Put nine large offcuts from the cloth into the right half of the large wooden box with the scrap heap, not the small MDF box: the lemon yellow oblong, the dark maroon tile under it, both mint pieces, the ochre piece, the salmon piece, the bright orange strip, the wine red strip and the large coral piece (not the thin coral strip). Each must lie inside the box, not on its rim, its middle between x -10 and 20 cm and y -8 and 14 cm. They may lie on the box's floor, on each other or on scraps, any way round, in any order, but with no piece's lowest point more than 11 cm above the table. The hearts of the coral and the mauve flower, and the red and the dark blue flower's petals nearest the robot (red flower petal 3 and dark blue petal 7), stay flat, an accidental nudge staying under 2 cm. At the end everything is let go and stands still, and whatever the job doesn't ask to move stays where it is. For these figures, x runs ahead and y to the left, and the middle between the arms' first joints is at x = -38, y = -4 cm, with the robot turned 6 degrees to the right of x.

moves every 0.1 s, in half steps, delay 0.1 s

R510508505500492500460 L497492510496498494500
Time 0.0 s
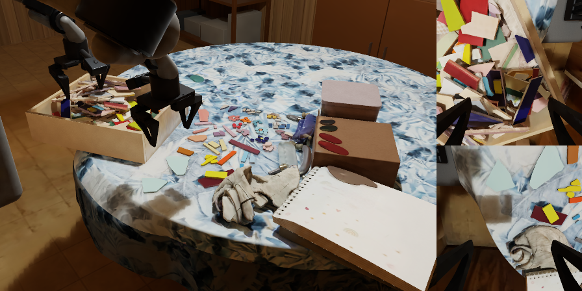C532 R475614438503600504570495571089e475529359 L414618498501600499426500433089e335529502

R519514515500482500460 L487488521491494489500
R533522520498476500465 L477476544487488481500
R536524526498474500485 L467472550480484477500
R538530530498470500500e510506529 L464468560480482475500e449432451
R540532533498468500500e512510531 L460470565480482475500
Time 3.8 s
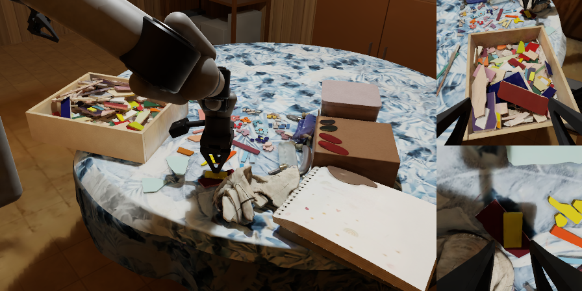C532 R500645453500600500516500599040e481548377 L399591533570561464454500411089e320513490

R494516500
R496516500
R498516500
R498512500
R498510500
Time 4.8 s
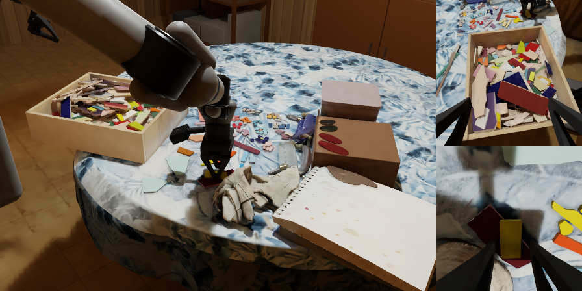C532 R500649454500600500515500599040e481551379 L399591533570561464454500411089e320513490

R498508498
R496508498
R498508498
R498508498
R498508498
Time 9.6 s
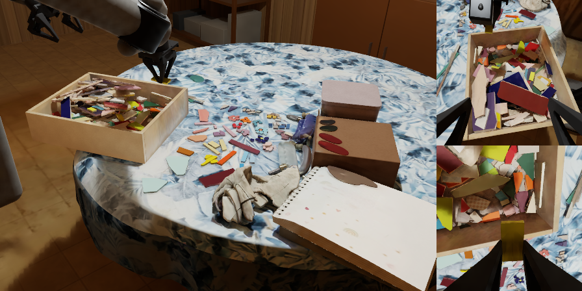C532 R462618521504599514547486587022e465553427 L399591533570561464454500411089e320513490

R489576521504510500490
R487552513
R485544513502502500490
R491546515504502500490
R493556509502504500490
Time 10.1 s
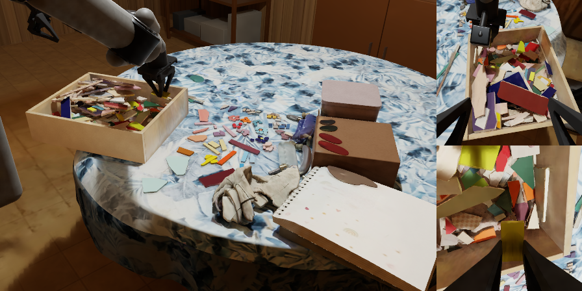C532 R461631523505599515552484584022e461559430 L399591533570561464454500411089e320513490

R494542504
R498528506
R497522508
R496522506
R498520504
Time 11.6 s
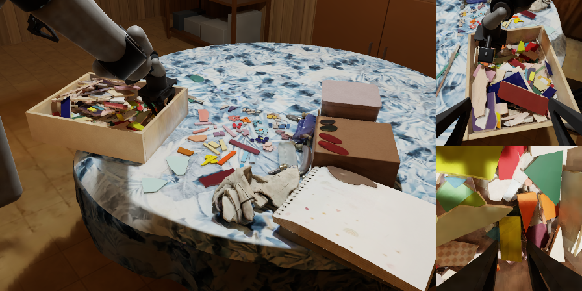C532 R460647524505599515554485583033e455566433 L399591533570561464454500411089e320513490

R502498504
hold
R500498504
hold
hold
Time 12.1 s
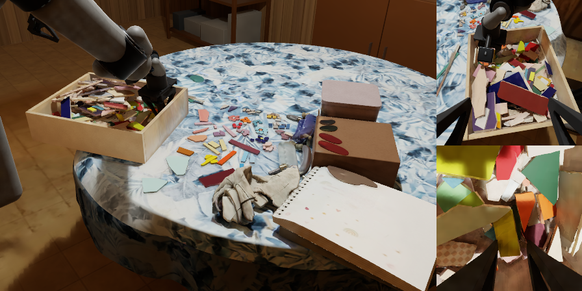C532 R460646524505599516554484583033e455566433 L399591533570561464454500411089e320513490

hold
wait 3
R503482492496500500500
R509464481494500502500
R513436481496490498500
R521426481495480492500
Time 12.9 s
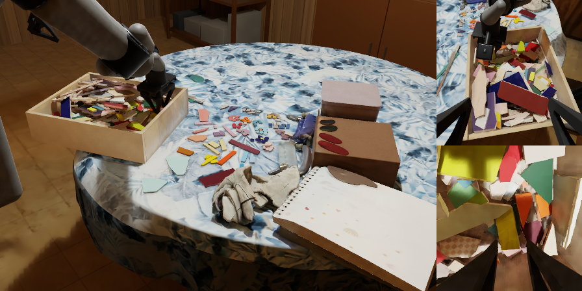C532 R459641524503599515552485584033e457564432 L399591533570561464454500411089e320513490

R527424478495470490500
R531424478497462488500
R542434465497462488500
R547442457495462488500
R555456448495464488500
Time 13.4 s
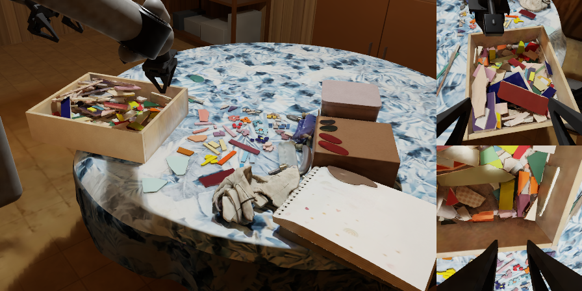C532 R466622518507598516520483596033e469552422 L399591533570561464454500411089e320513490

R557462446495464488500
R538482461495478492500
R542488461497478492500
R543490453497470492500
R538490461497478492500
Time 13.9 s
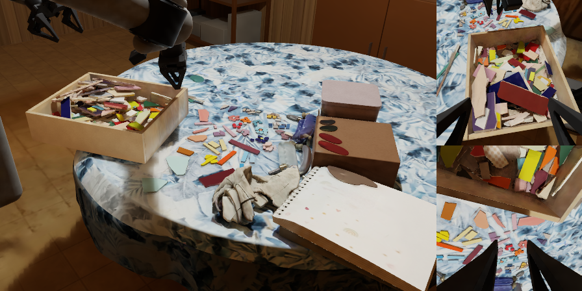C532 R474616509509598517491483598033e475544412 L399591533570561464454500411089e320513490

R551496459497480490500
R547500453497470490500
R536500462497478492500
R547504457495480492500
R547510453495468492500
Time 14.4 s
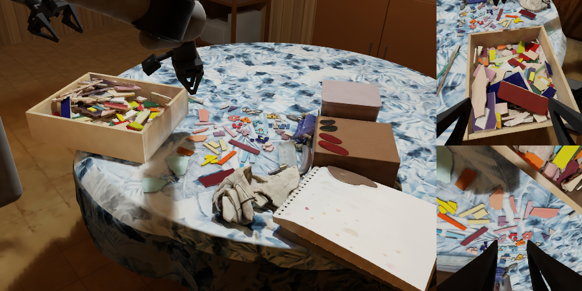C532 R484616500512598518473486595033e479540404 L399591533570561464454500411089e320513490

R538508463497476492500
R551512457497482490500
R547516453497472490500
R534512462498478494500
R543518457495480492500
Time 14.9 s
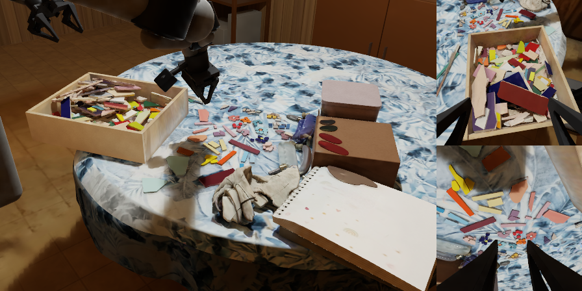C532 R493619491513597519450490586033e480538399 L399591533570561464454500411089e320513490

R545524457497470492500
R534520466498478494500
R536526464495478492500
R537534459495470492500
R528530466498478494500
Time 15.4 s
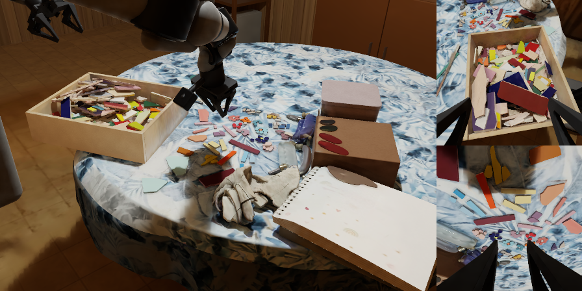C532 R502625482515597520431496572033e480538397 L399591533570561464454500411089e320513490

R522538473498482496500
R521546477498478496500
R519544477498484496500
R501542490498492500500
R496538500
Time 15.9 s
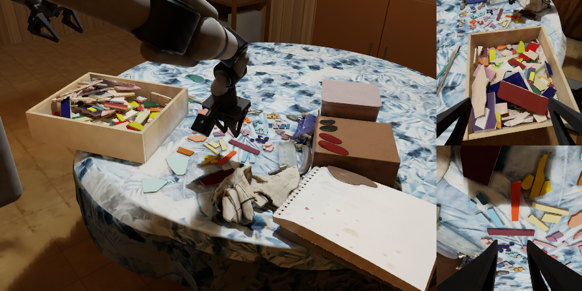C532 R509635475516597521420500560033e480543396 L399591533570561464454500411089e320513490

R498538502
R498534500
R500518504502500498500
R500512506
R502512504
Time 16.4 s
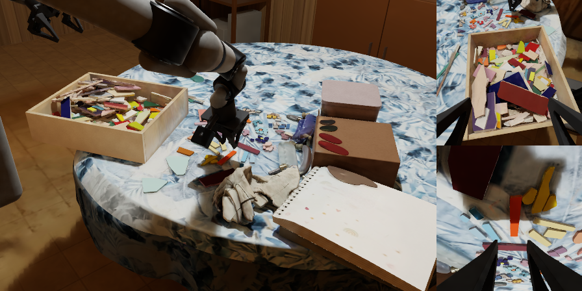C532 R508642474516597520419501559033e480547399 L399591533570561464454500411089e320513490

R498516502
R498514502
R500512502
R500510504
R502512502
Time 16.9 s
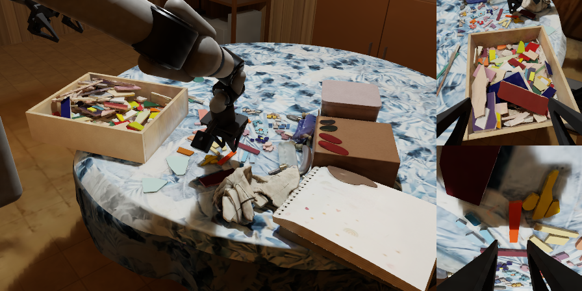C532 R508645474515597520419501559033e479549399 L399591533570561464454500411089e320513490

R502508502
R502502504
R502498504
R502498504
R502498504
R502498504
hold
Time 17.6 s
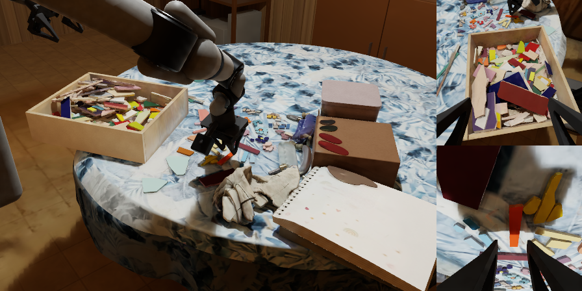C532 R508647474516597520419501559033e479550400 L399591533570561464454500411089e320513490

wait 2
R498504502
R498508502
R496514500
R496516498
R496514500
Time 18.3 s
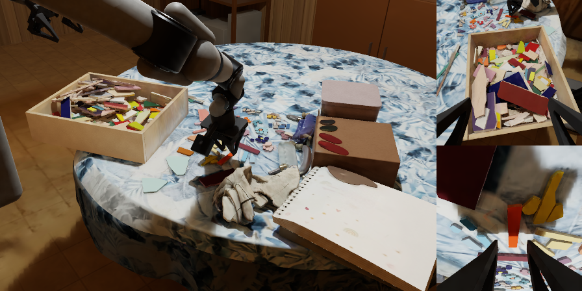C532 R508648475516596521419501559033e479550400 L399591533570561464454500411089e320513490

R498510500
R498508500
R500508500
R500508500
R500508500
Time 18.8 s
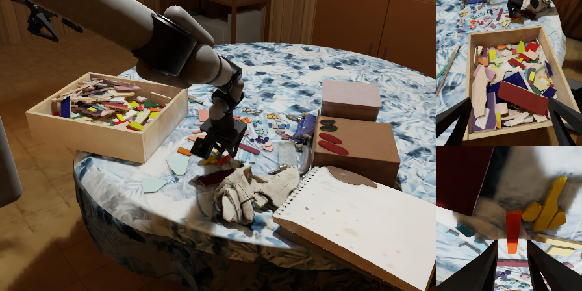C532 R508650475516597521419501559033e478552401 L399591533570561464454500411089e320513490

R498508500
R498506498
R498506498
R500506498
R500508498
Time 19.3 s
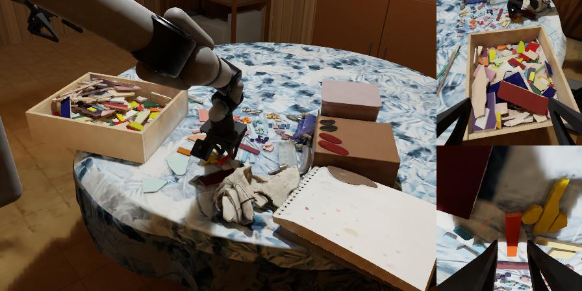C532 R508651475516596521419501559033e478552401 L399591533570561464454500411089e320513490

R500506500
R498506500
R498506500
R498506498
R500500500
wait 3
R500502498500500500486
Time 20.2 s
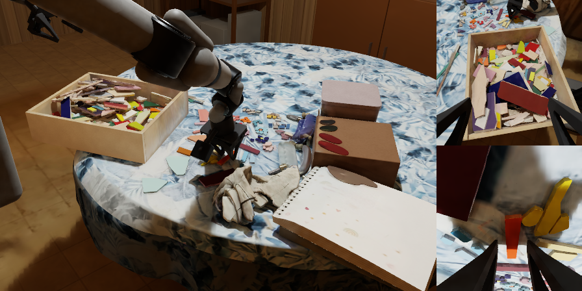C532 R508652475516596521419500559033e478553402 L399591533570561464454500411089e320513490

R500504498500500500486
R500504498500500500485
R500502498500500500495
hold
hold
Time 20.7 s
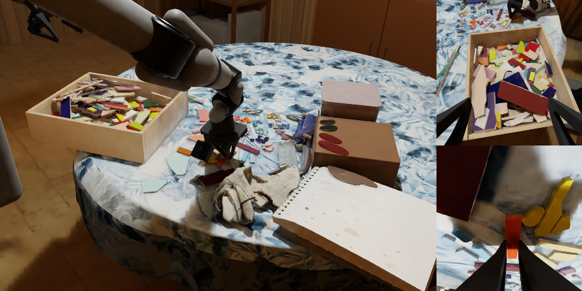C532 R508652475516596521419501559013e478553402 L399591533570561464454500411089e320513490

hold
hold
R500502500500500500487
R500502500500500500487
R500502500500500500489
R500502500500500500489
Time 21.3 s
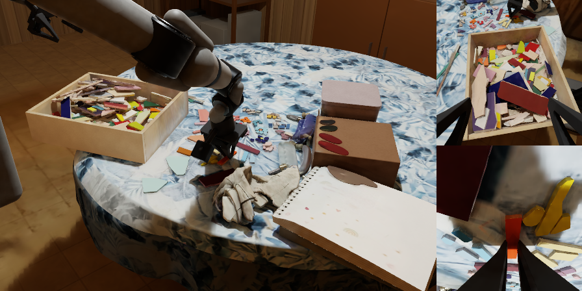C532 R508652475516596521419501559011e478552401 L399591533570561464454500411089e320513490

R498502500500500500489
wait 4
R503484492496502500490
R505466482494502498490
R492440499
R487424515
R463416541
R443414554
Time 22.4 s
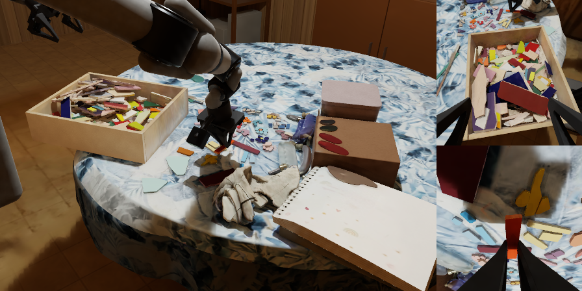C532 R505641477517597519421502561011e479547399 L399591533570561464454500411089e320513490

R430418563502498500490
R426420567
R436438558
R447450552
R451458545
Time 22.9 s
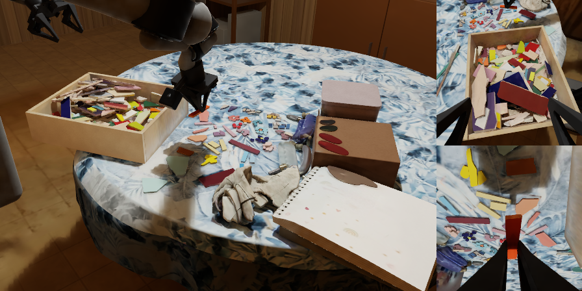C532 R489625491516597520420501560011e478540404 L399591533570561464454500411089e320513490

R464468534
R460472539502498500490
R455474541
R445470548
R460474537
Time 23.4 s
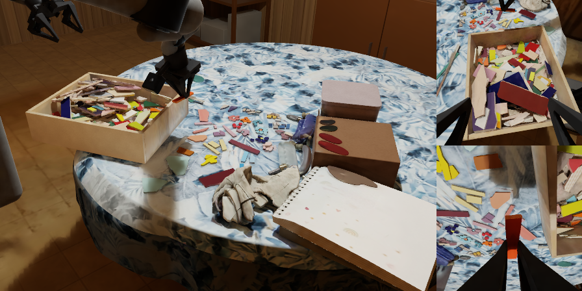C532 R477619500515597520420500560011e476539410 L399591533570561464454500411089e320513490

R462490537
R461504541
R445508548
R452504533
R465524524
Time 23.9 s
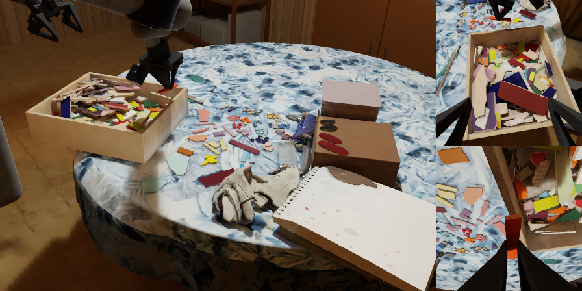C532 R464618511515597521419500559011e472542419 L399591533570561464454500411089e320513490

R477548522
R470562526498502500490
R467536520
R475538514
R489548511
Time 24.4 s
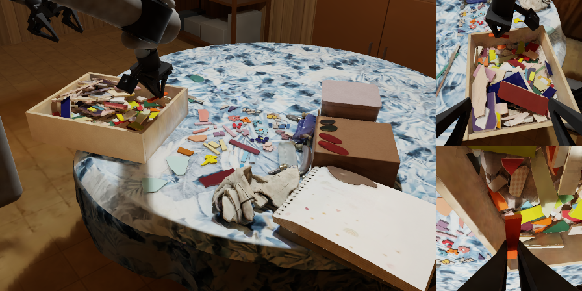C532 R460628515515597520420500560011e468548425 L399591533570561464454500411089e320513490

R492556505
R486540503
R490526507
R496524504
R498524500
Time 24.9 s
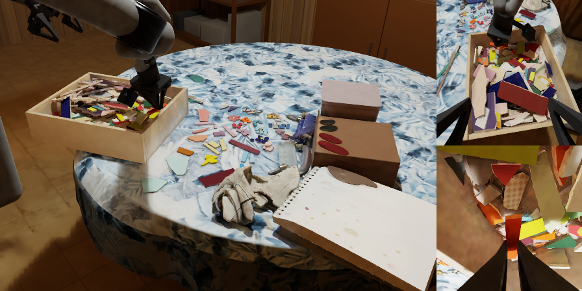C532 R459638516515597520420500560011e465553428 L399591533570561464454500411089e320513490

R496520500
R498514502
R498510502
R498510500
R498510500
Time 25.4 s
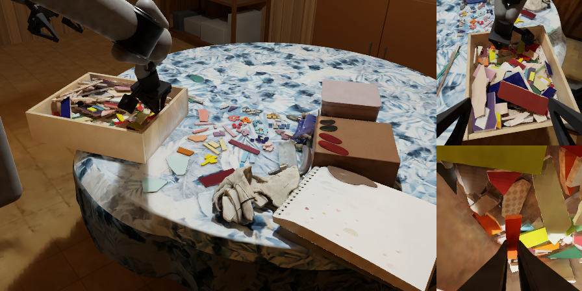C532 R458642516515597520420500560011e463555429 L399591533570561464454500411089e320513490

R498512500
R500510502
R500506502500500500514
R498502500500500500512
R498498500500500500510
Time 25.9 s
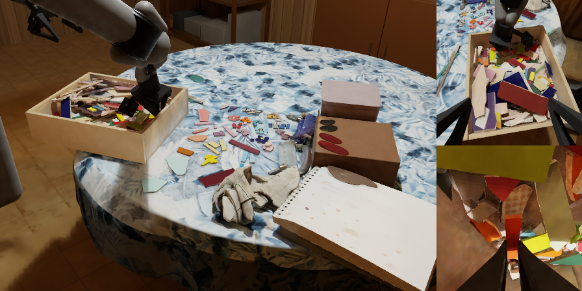C532 R458645516515597520421500561016e462556429 L399591533570561464454500411089e320513490

R500498500
hold
hold
hold
hold
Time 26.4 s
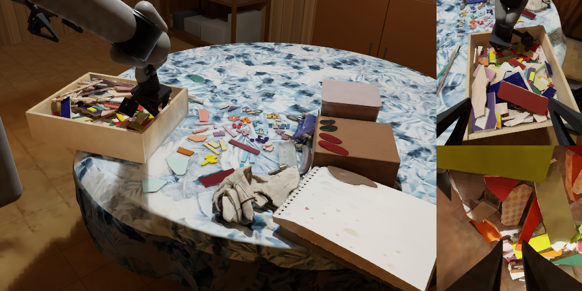C532 R458645516515597520421500561021e463556429 L399591533570561464454500411089e320513490

R510474497500502498500
R522452493498504498500
R526430496500516498500
R524426494500526500500
R516426497504532504500
R518428497504536504500
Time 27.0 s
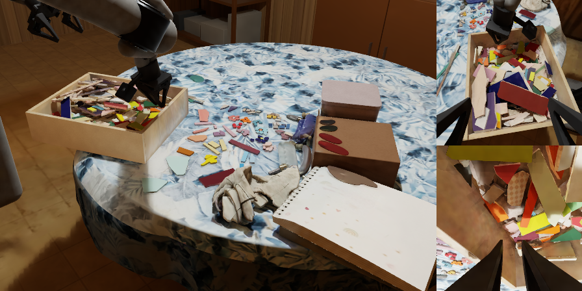C532 R459630515516597518430499571021e468551424 L399591533570561464454500411089e320513490

R537446488502538504512
R549458481502538504512
R560482474502540504507
R564500472502540506500
R568510470502540506500
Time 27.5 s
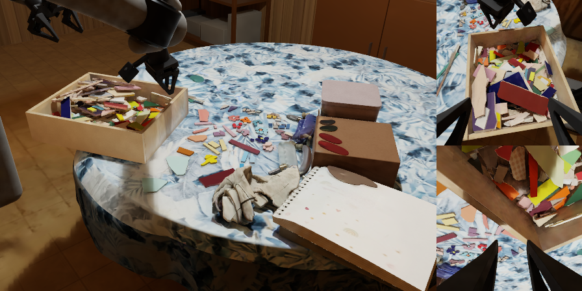C532 R470622511518597515457494590032e473548417 L399591533570561464454500411089e320513490

R568514466502540506500
R566514466502540506500
R566512468502540506500
R568512468502542506500
R566514468502542506500
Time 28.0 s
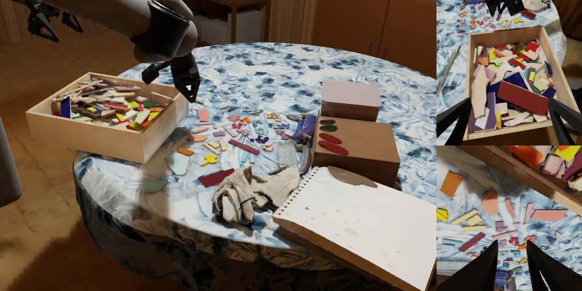C532 R485625505518598512487490599032e476549411 L399591533570561464454500411089e320513490

R568516466502540506500
R566516466502540506500
R570518465502542506500
R568520468502542506500
R566524470502540506500
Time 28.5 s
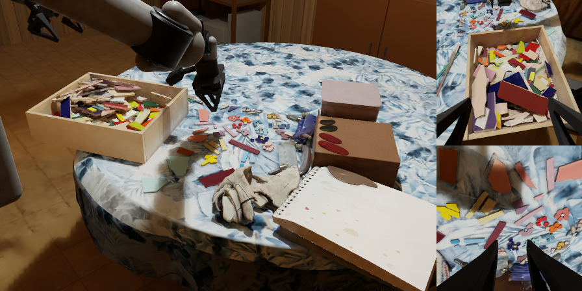C532 R501628497518598508522488597032e477551407 L399591533570561464454500411089e320513490

R564526470503540508500
R558534470503542508500
R552536475502538506500
R525528488502522504500
R514528495502516504500
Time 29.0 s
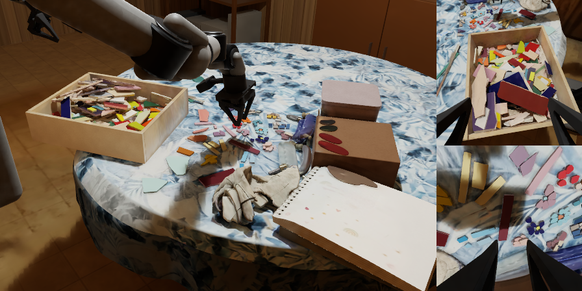C532 R516635489515599503553489584032e477556407 L399591533570561464454500411089e320513490

R512530499504514502500
R512534497502514502500
R510532495500512502500
R506522500502508502500
R502516504
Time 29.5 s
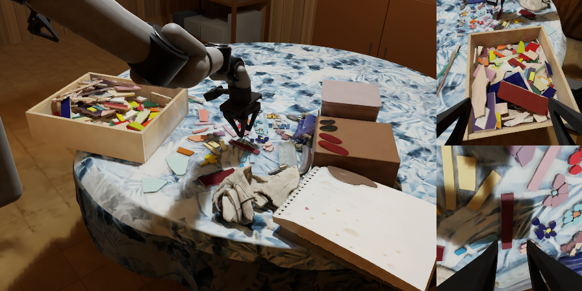C532 R519642488513599503562489578032e475559410 L399591533570561464454500411089e320513490

R502516502
R500516500
R500512502
R500512504
R500512502
